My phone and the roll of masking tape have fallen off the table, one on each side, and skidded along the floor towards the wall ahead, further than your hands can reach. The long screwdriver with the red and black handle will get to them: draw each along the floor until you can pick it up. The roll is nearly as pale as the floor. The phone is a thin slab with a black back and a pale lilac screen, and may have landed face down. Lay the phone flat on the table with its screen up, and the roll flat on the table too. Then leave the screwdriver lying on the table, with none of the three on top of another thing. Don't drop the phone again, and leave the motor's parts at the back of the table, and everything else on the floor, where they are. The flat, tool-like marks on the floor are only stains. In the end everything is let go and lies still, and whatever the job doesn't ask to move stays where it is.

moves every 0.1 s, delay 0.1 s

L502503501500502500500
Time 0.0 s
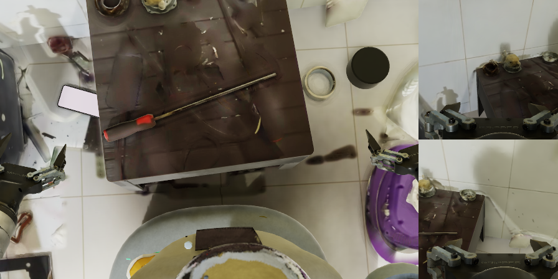C581 R583768302475559576595499532104e582726156 L420766294517558580598498480104e437729149

L505506502500504500500
L510514503500508500500e471488500
L514519505501511499500e462486503
L519530504500516499492
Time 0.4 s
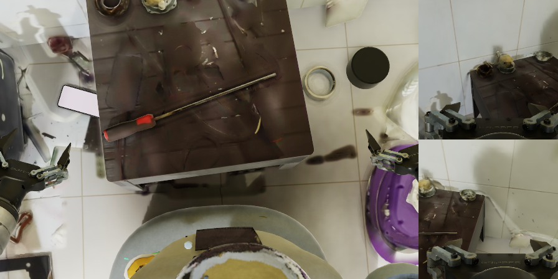C581 R583768302475559576595499532104e582726156 L423768296524556579596499472104e431728150

L523535506500519499492
L523538508500520499489
L525538509501520499493
L524539509501521499491
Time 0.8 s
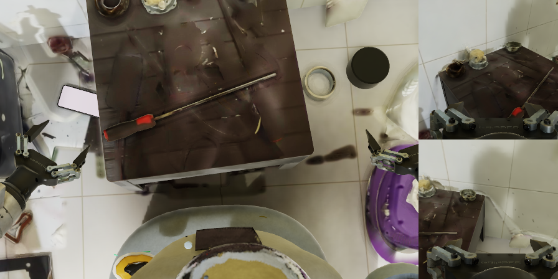C581 R583768302475559576595499532104e582726156 L434783300548554569583499444093e413729160

L525539509501521499493
L523539510501521499491
L525539510500521499493
L523538511500520499491
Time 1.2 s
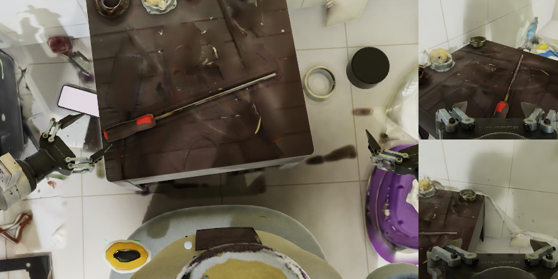C581 R583768302475559576595499532104e582726156 L445798304568552552561499421083e402735178

L523535510501520499494
L517530509501516500494
L513525509501513500500
L509517505500509500500
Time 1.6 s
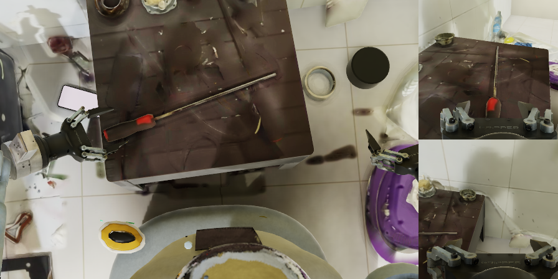C581 R583768302475559576595499532104e582726156 L453810307579550534539501408075e399742195

L507511504500505500500
L504505501
L502502500
hold
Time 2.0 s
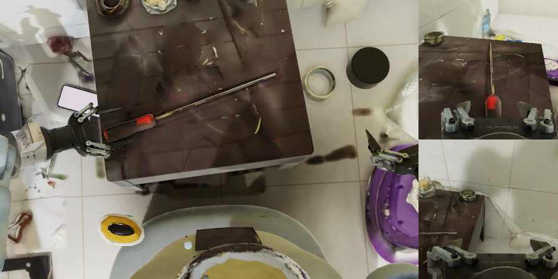C581 R583768302475559576595499532104e582726156 L454813309581550531536501407075e399744201

hold
L501501499
L501501499
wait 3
L503504500
L505507501
L509515503500499499493
L512521506500498500493
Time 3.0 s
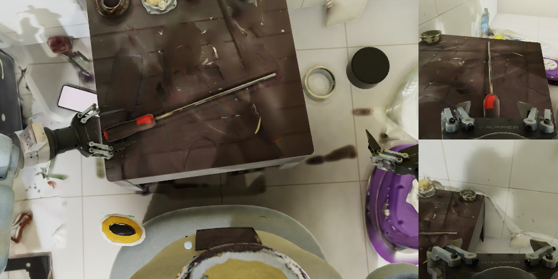C581 R583768302475559576595499532104e582726156 L456816309581550531535501406073e401746202

L514524505499498500491
L514523505500499499495
L509517505500499500495
L506512503
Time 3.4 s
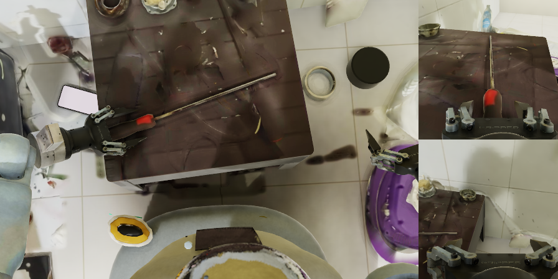C581 R583768302475559576595499532104e582726156 L462825310581550532536500407065e405749204

L502505503500499500460
L501502501500499500460
L499500501500500500460
L499500501500500500467
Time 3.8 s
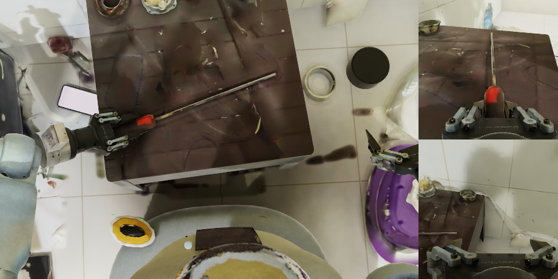C581 R583768302475559576595499532104e582726156 L462826311580550532537500407034e406750205

L499500501500500500468
L499500501500500500468
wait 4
L500494500
L500488500
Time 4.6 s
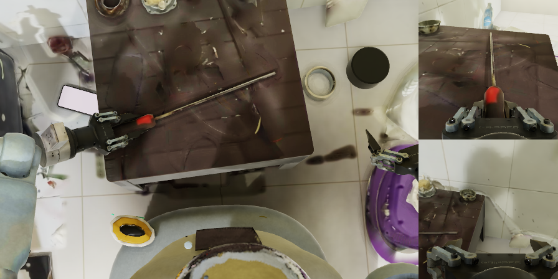C581 R583768302475559576595499532104e582726156 L462826311580550532537500407034e406750205

L498477499500498499490
L495470498499496498490
L490469495497493497490
L486468493495491495490
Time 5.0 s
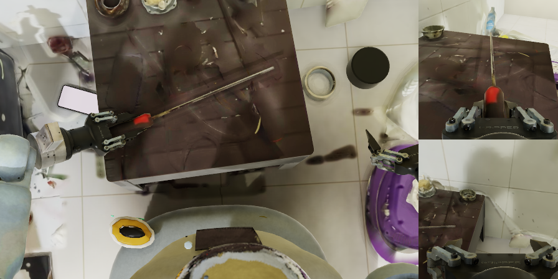C581 R583768302475559576595499532104e582726156 L461818310580549534541496409034e404748200

L480476489492487493490
L476483487491484492490
L474488484489482492490
L474488484489482492490
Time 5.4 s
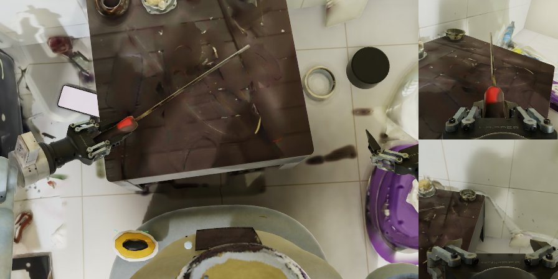C581 R583768302475559576595499532104e582726156 L451809305576546546560478423034e404742186

L474488484490482491490
L474489485490482491490
L474489485489482492490
L473488485489482492490
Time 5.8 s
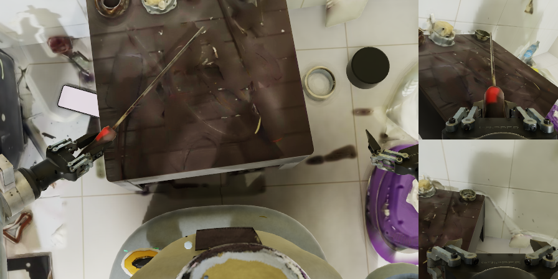C581 R583768302475559576595499532104e582726156 L441805298568544558573458446034e410738173

L474488485490482491490
L474488485490482491490
L473488485489482492490
L473488485490482492490
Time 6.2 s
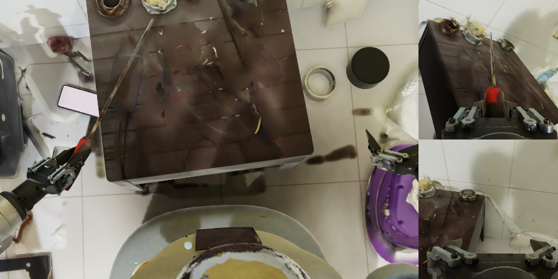C581 R583768302475559576595499532104e582726156 L430801291558546567576441475034e418734162

L474487485490482492490
L473488485489482492490e509480477
L473486486490482492490e504478479
L475489483489483492490
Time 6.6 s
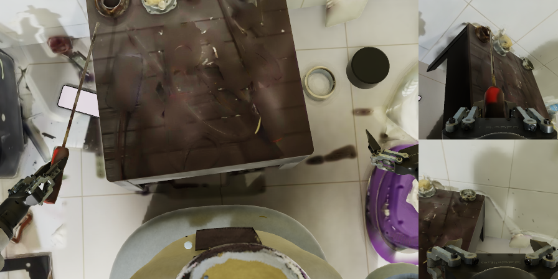C581 R583768302475559576595499532104e582726156 L419797285545550574570429505034e423728154

L478492489489483492490
L480496494488485492490e474466490
L487504505486488492490e464475503
L493513514484489492490
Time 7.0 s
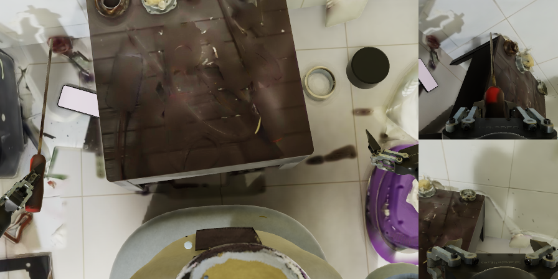C581 R583768302475559576595499532104e582726156 L410797283534559573555424535034e417721152

L501518527484490491490
L504521537485491490490e466518539
L505523543484491490490e458516549
L503526541483491491490
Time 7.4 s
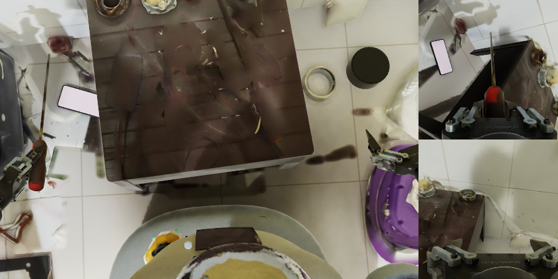C581 R583768302475559576595499532104e582726156 L410805293533569564538428558034e406724162

L504526542484492491490
L503526544484491490490e469514565
L502526544483490490490e475513568
L500528541482491491490
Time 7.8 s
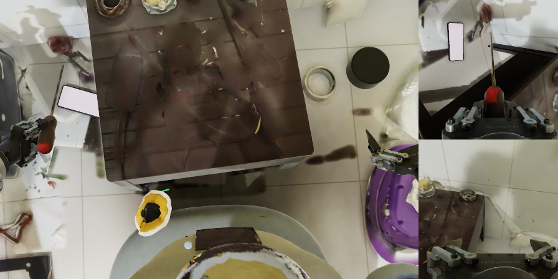C581 R583768302475559576595499532104e582726156 L411818311537580548515444582034e393733189

L501526543484491491490
L501524545484490491490
L502521538486491491490e524529560
L501517533489493493490e528525552
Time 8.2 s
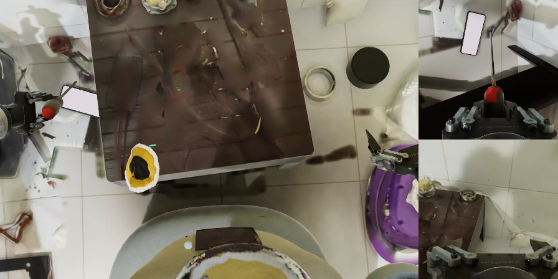C581 R583768302475559576595499532104e582726156 L412829326543584533497465594034e394741213

L501510524493495495490
L499504518497496497490
L499502508499498498490
L502501502e507504504
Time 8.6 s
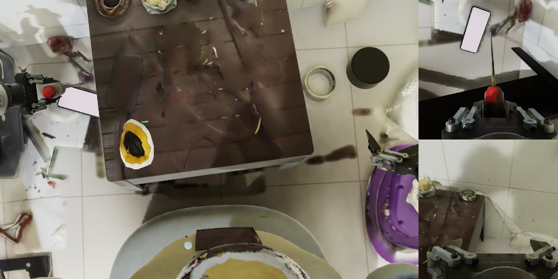C581 R583768302475559576595499532104e582726156 L411832332545584530490471595034e400746225

Le506504502
L501498503
L500498502
L500498501
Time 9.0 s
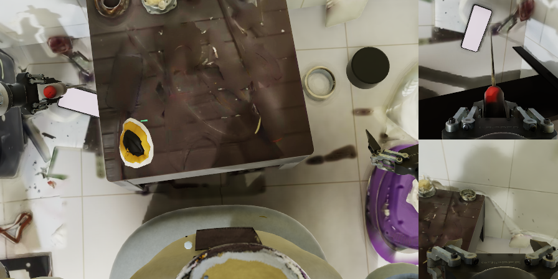C581 R583768302475559576595499532104e582726156 L412833332546584529490472595034e401747226

hold
hold
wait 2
L500503501
L500505501
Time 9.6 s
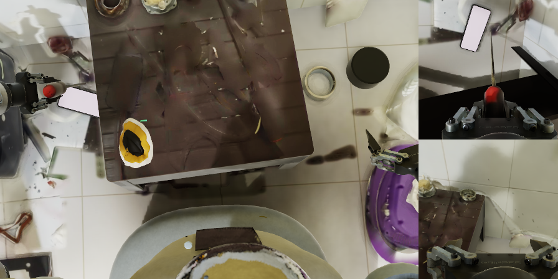C581 R583768302475559576595499532104e582726156 L412832332546584530491471595034e401747226

L499507501
L499506502
L500507502e508505505
L500507502e509505505
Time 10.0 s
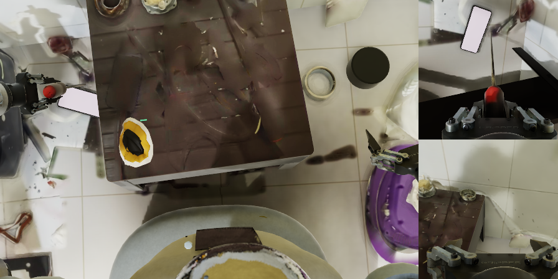C581 R583768302475559576595499532104e582726156 L411835333546584529491471595034e402748227

L500506502
L497505502
L499504502
L500504501
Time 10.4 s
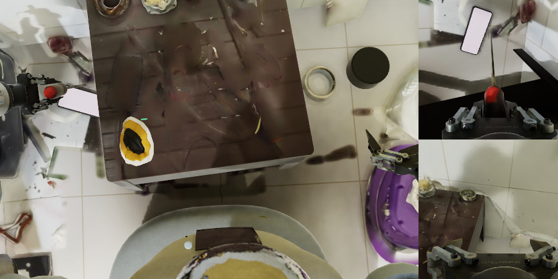C581 R583768302475559576595499532104e582726156 L411837333546584530490472595034e404749229

L501504501
L501504500
L501504501
L500504501
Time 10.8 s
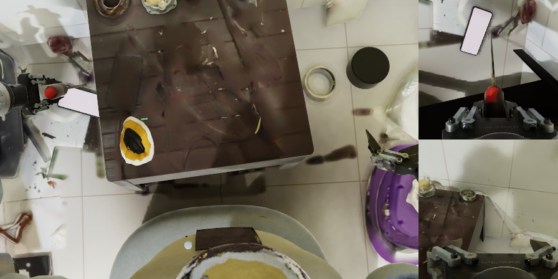C581 R583768302475559576595499532104e582726156 L411838333546584530490472595034e404749229

L501504501
L501505500
L501505500
L500505500
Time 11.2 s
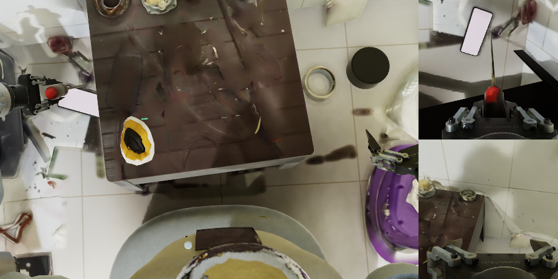C581 R583768302475559576595499532104e582726156 L411840333546584530490472595034e405749230

L501504501
L500500500
L500500500
hold
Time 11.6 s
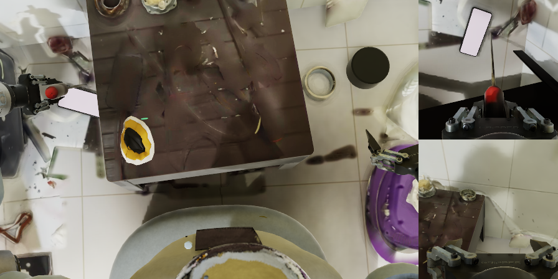C581 R583768302475559576595499532104e582726156 L411840334546584530490471595034e405749229

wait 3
L499500495
L498499490
L496499481
L494499475
L496500472
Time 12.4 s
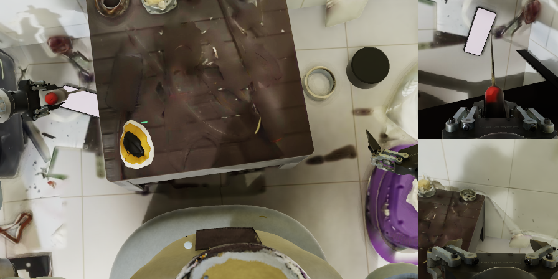C581 R583768302475559576595499532104e582726156 L411840329546584530490471595034e404749225

L498500472
L500500473
L500500473e504502473
L501499472e506502472
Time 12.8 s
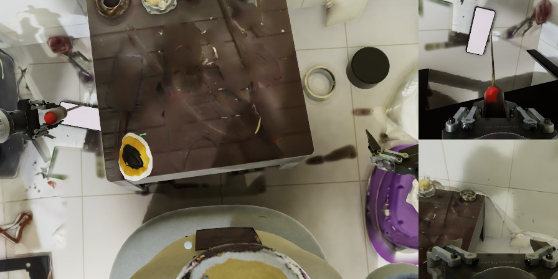C581 R583768302475559576595499532104e582726156 L410840316546584530490471595034e403749213

L503500472
L503500472
L503500473
L502499479
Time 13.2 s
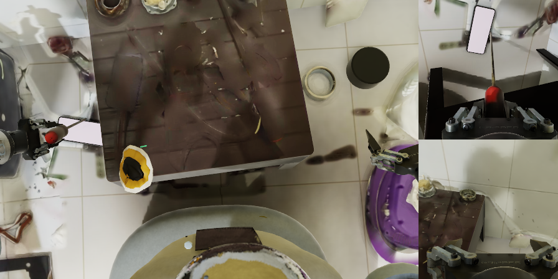C581 R583768302475559576595499532104e582726156 L412840305546584529491472595034e405748203

L501499485
L501499493
L500500498e505502497
Le504503500
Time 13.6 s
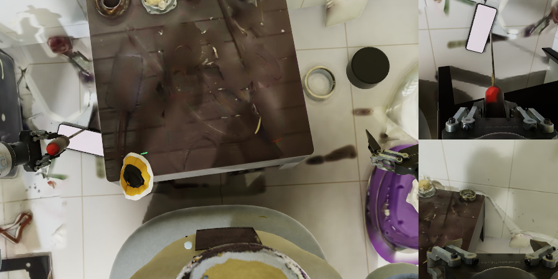C581 R583768302475559576595499532104e582726156 L413840301546584529491472595034e405748198

hold
hold
hold
L495499499
L490499497
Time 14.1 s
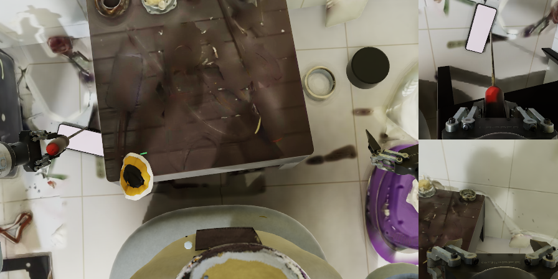C581 R583768302475559576595499532104e582726156 L412840302546584530490471595034e405748198

L485500490
L482500484
L488501477
L494502473
